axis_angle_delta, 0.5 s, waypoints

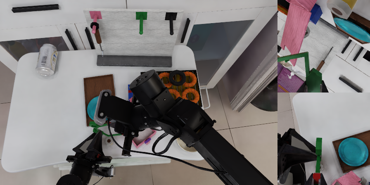R 294 82 212, 3 71 -71, 98 -15 -10, 8. L 281 136 117, 93 -25 -27, 7 83 -56, 18. Camera 158 12 761, 38 0 -93, 1 -100 0

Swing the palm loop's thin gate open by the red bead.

right position: 0.6 2.4 1.2; rotation: -0.85 -0.07 -0.52 1.2; gripper: 0.0
left position: -0.1 0.1 -0.1; rotation: 0.16 0.54 -0.82 0.4; gripper: 0.0
